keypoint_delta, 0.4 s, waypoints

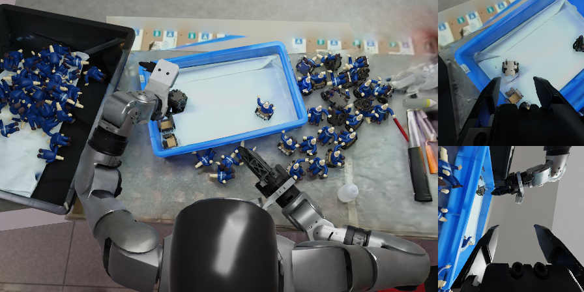R 48 741 233, -67 -6 74, -18 -95 -24, 59. L -112 817 382, 29 83 48, 88 -3 -47, 54. Camera 899, 0 95 31, 100 0 0

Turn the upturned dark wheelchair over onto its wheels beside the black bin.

R496519483479446493482459441 L502504506489509494489505494
